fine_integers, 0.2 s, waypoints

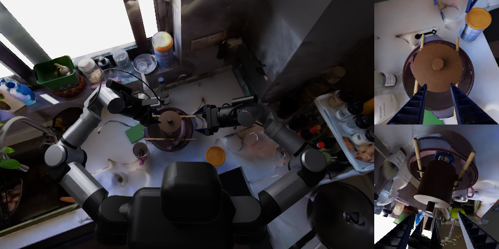R 406 -62 262, 15 68 -72, -96 -6 -26, 70. L 422 107 268, 5 -61 -79, -99 -12 2, 40. Camera 31 -7 1263, 34 -1 -94, 0 -100 2
40587,-6202,26179,-18538,15695,4566,7006,42238,10728,26806,19567,-17267,6475,4031

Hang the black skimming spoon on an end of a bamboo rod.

41938,-7467,23791,-20801,13858,2886,6026,40759,14547,27344,21874,-15566,6260,4046
